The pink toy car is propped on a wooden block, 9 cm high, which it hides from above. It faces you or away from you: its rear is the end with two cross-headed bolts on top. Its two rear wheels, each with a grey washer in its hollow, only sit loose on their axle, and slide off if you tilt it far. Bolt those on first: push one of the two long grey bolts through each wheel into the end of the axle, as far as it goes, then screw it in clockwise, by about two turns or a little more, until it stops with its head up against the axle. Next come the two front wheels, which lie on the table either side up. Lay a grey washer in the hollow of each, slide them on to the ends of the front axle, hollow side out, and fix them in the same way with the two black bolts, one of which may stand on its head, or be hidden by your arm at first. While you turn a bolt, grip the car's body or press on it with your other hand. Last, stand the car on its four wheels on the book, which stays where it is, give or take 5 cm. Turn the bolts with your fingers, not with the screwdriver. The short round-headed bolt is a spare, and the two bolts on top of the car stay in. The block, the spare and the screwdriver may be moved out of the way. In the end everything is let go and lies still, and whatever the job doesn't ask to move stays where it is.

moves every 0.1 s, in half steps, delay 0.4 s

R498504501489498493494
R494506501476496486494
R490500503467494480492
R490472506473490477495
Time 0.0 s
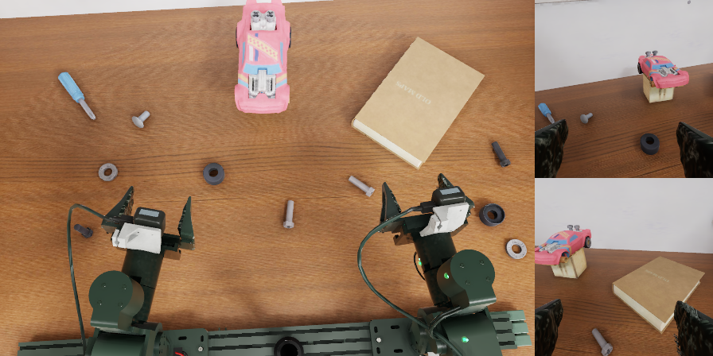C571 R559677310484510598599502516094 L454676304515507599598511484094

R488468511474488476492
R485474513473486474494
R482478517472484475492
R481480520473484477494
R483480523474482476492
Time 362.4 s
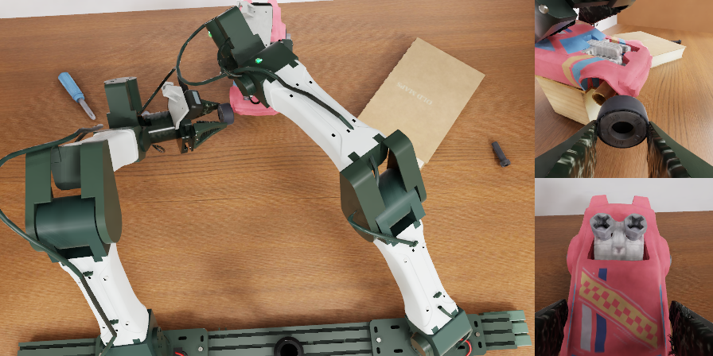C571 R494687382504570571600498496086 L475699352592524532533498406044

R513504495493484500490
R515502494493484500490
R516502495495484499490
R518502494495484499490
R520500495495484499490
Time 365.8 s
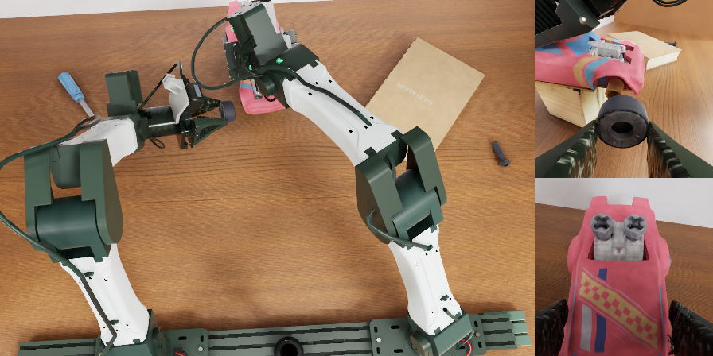C571 R494687383487570570598499519086 L476696352592527528531493405044

R504520491491500505490 L512514514
R504520491491500505490 L517516513
R504520491491500505490 L518520511
R504520491491500505490 L510524510493498500490
R504520491491500505490 L507528508491496501490
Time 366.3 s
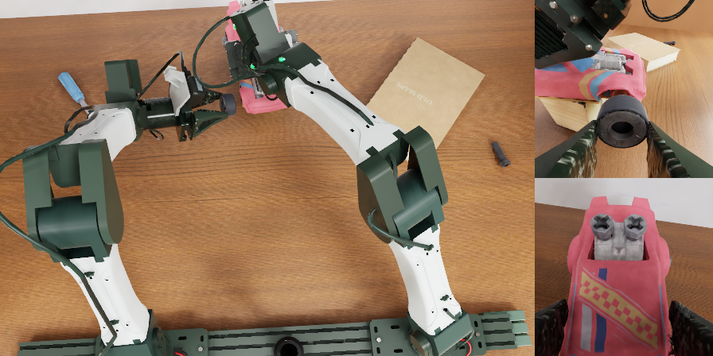C571 R494687383486570570598500520086 L477694354593527526528499404043

R504520491491500505490 L505530504489496502490
R504520491491500505490 L505534501487496501490
R504520491490500503490 L505536501488496503490
R504520491491500505490 L505536501489496502490
R504520491491500505490 L505536501489496502490
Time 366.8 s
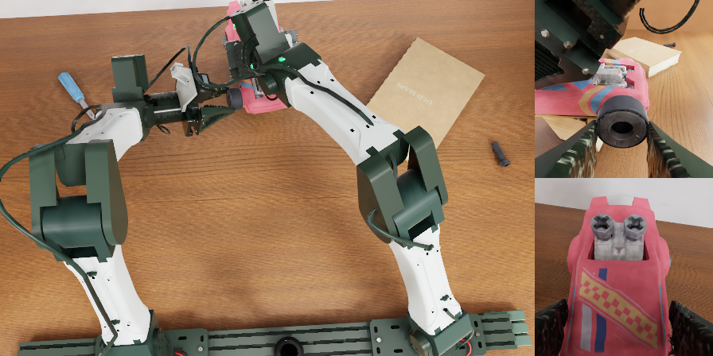C571 R494687383486570570598500520086 L480692356593525526526504404044

R504520491491500505490 L504538500488498503490
R504520491491500505490 L503538498488498503490
R504520491491500505490 L504536500489498502490
R504520491491500505490 L504536500490498503490
R504520491491500505490 L504536500490498503490
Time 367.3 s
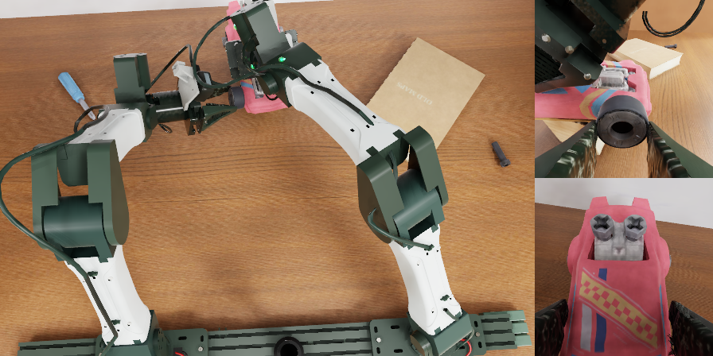C571 R494687383485570570598500520086 L481691356593525527527504404044

R504520491491500505490 L502534499490498503490
R504520491491502505490 L502532499492498502490
R504520491490502506490 L503528501492498502490
R504518491491502505490 L502526499492498502490
R503518494491502505490 L502526499493498504490
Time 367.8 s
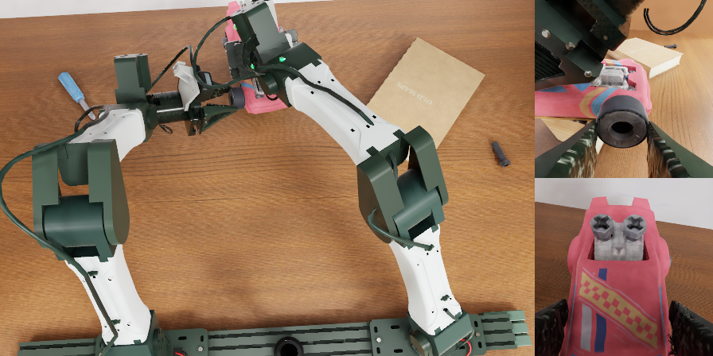C571 R494687383485570570598499521085 L481692356593525527527502404044

R502518492491502505490 L502526499493498504490
R502518492491502505490 L502526499493498504490
R503518494491502505490 L502524499493498504490
R502518492491502505490 L502526499493498504490
R502518492491502505490 L502526499493498504490
R502518492491502505490 L502524499493498504490
R503518494491502505490 L502524499493496504490
R502518492491502505490 L502524499494496506490
R502518492491502505490 L499524498493498504490
R502518492491504505490 L494522497492498502490
R502518492491504505490 L489522497492496502490
R503518494491504505490 L485522497489496502490
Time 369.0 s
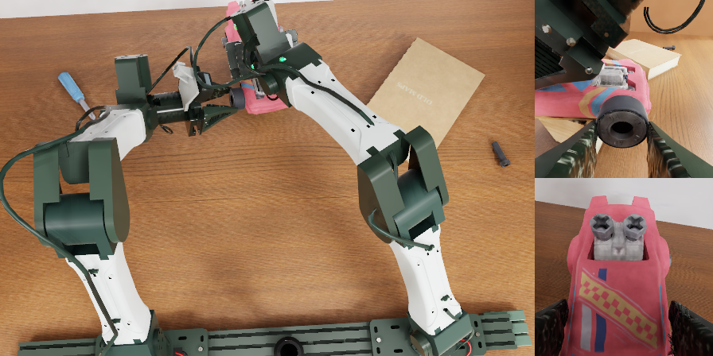C571 R494687383485570570598499522085 L481692356594524526526501404044

R503518494491504505490 L485522497489494502490
R503518494491504505490 L486522499490494503490
R503518494492504507490 L488510500497496502490
R503518494492504507490 L491494501
R502518492491504505490 L491486501
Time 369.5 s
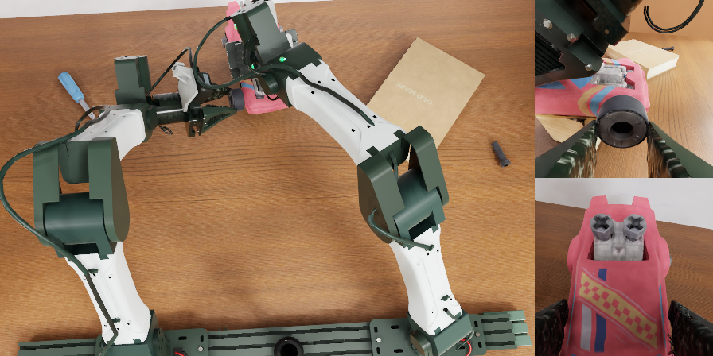C571 R494687383485570570598499522085 L481694356594524525527498404044

R502518492491504505490 L491486501
R502518492491504505490 L493486500
R503516494492504507490 L493486500
R501516495492504507490 L495486499
R502518492492504507490 L496486498
R502518492491504505490 L499486498
R502518492491504505490 L497486499
R502518492491504505490 L498486501
R500516493492504507490 L498486501
R501516495492504507490 L498488501
R501516495492504507490 L498490501
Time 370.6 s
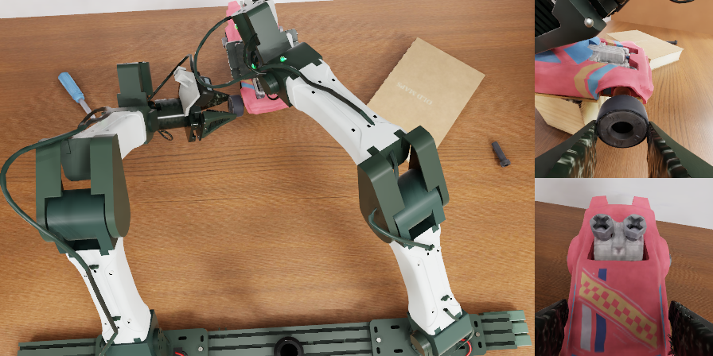C571 R494687383485570570598500522085 L480698355593527526529494404044

R500516493492502507490 L498496501
R500516493492502507490
R502518492491502505490
R502518492491502505490
R502518492491502505490 L501502502501500502490
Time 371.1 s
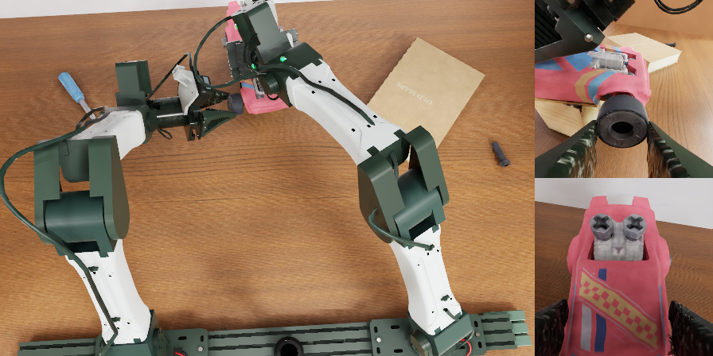C571 R494687383485570570598500522085 L480696355593526526528495404044

R502518492491502505490 L503502505504500502490
R502518492491502505490 L506502506505500504490
R502518492491502505490 L508504507506500506490
R502516492492502507490 L509504508506500506490
R500516493492502507490 L510504510506498506490
R502518492491502505490 L510502510506498506490
R502518492491502505490 L515506505504500507490
R502518492491502505490 L518508503501500506490
R502518492491502505490 L516508504500500507490
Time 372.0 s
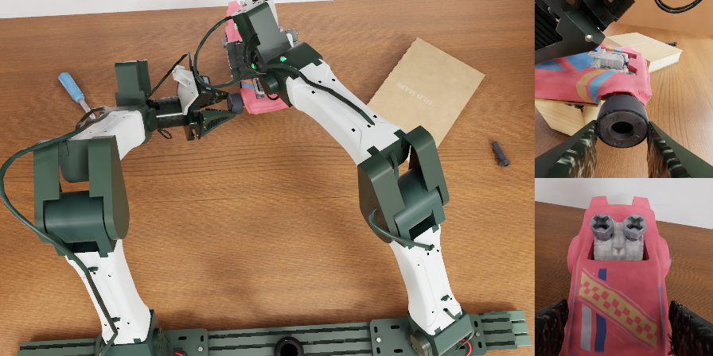C571 R494687383485570570598500522085 L480696356593526527528497404044

R502518492491502505490 L514510504500498507490
R502518492491502505490 L512510505500498507490
R502518492491502505490 L511510503500498507490
R500516493491502505490 L511510503499498505490
R500516493492502507490 L512510505500498507490
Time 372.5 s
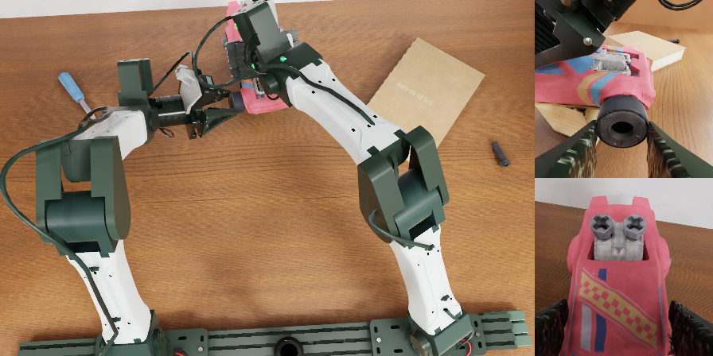C571 R494687383485570570598500522085 L481696356592528527529499404044

R501516495492502507490 L512512505498498508490
R500518493491502505490 L512514505498498508490
R502518492491502505490 L512514505498498508490
R500516493492502507490 L510512506500498507490
R500516493492502507490 L510512506500498507490
R502518492491502505490 L510512506500498507490
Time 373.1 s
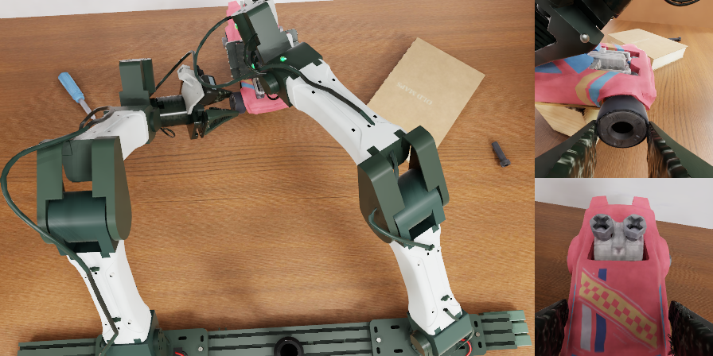C571 R494687383485570570598500522085 L482697356592529528529499404044

R502518492491502505490 L510512506500498507490
R502518492491502505490 L507512505500498507490
R502518492491502505490 L505512504499498505490
R502518492491502505490 L502512503
R502518492491502505490 L504510502
R500516493491502505490 L502510503
R500516493491502505490 L502510503
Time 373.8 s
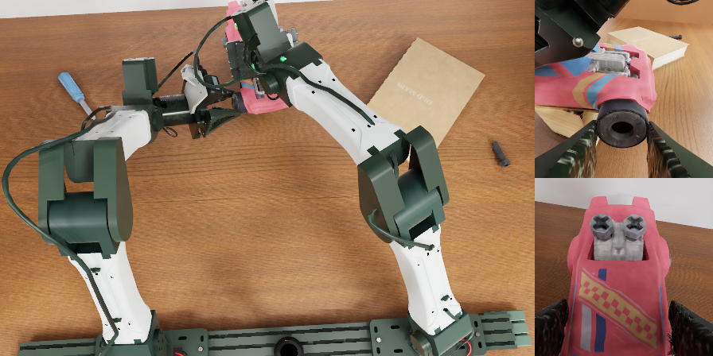C571 R494687383485570570598500522085 L483697357591531528529500404044

R500516493494502506490 L502510503
R501516495494502506490 L502510503
R502520492491504505490 L502510503
R502520492491502505490 L501510502
R502518492491502505490 L502510503
R502518492491502505490 L501510502
R502518492491502505490 L501510502
R502518492491504505490 L502508503499500498490
R502518492491504505490 L502506503500502493490
R500518493491504505490 L502504503500504488490
R500516493493502504490 L504504502498506485490
R497516490493502504490 L500502500497508483490
R496516489493502504490 L499500498496510481490
R496518489493500504490 L499498498498510480505
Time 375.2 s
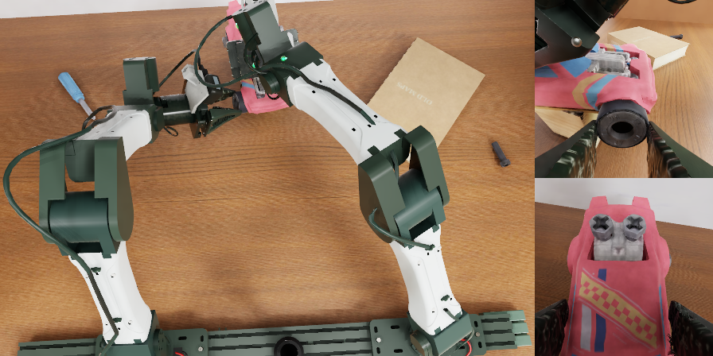C571 R494687384485570570598500521085 L483697357591530528529502404044

R496518489493500504490 L499496498498510480500
R496516489493500504490 L497494499498510480500
R494516490493500504490 L497492499497508479500
R493516488493500504490 L498490501497508479500
R493516488493500504490 L496488498494508478500
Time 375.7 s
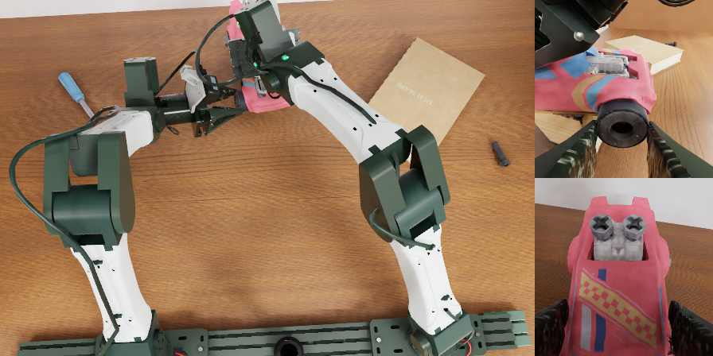C571 R495687384485570570598500521084 L484697358594522524525502403044

R492518486494498501490 L494490494490506483500
R491518484493496500490 L492490491488504486500
R491518484493496500490 L491490492490504490500
R491518484493496500490 L491492492492504491500
R491518484493496500490 L492492491495504491500
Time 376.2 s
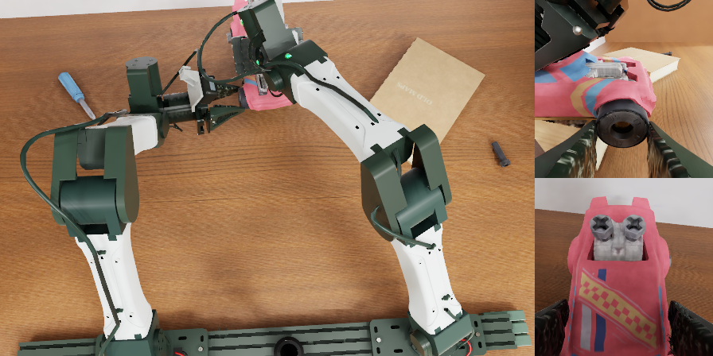C571 R496687385485569570598502518084 L485697359597513522521505402044

R491518484493496500490 L492492491495504491500
R491518484494496497490 L491492489493504492500
R491518484494496497490 L492492491493504492500
R491518484494496497490 L494492490495504491500
R491518484494496497490 L495492491496504493500
